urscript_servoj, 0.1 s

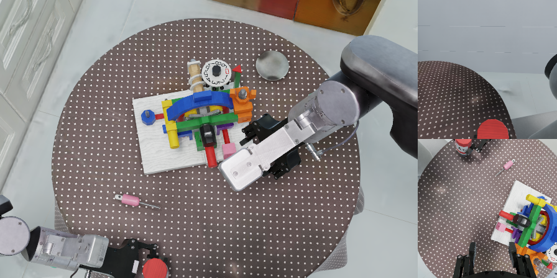R joints 120 39 -126 -99 41 1 56, 391 -67 222, -5 38 -92, 76 61 21, 50. L joints -36 68 82 -105 -32 -15 -42, 219 93 60, -11 -87 -47, -99 13 0, 40. Camera 123 -6 1075, 32 2 -95, 6 -100 0
servoj([2.0982, 0.6803, -2.2018, -1.7293, 0.7130, 0.0123, 0.9783]) # right
rq_move(71) # right
servoj([-0.6332, 1.1954, 1.4274, -1.8258, -0.5626, -0.2665, -0.7329]) # left
rq_move(108) # left

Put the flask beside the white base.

rq_move(68) # right
servoj([-0.6446, 1.2189, 1.4198, -1.8598, -0.5762, -0.2428, -0.7405]) # left
rq_move(255) # left
